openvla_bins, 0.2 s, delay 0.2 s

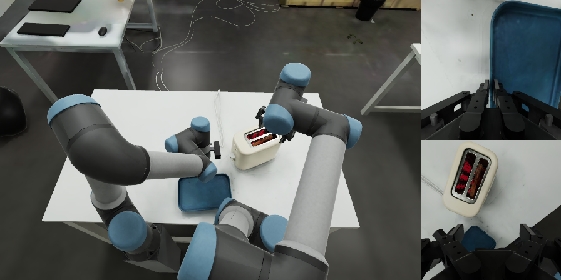R 225 -24 863, 0 52 85, 73 58 -35, 85. L -34 157 1100, 2 77 64, 6 63 -77, 7. Camera 1065, 0 -54 -84

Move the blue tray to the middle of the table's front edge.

128 128 128 128 128 128 255 128 130 130 128 128 127 0
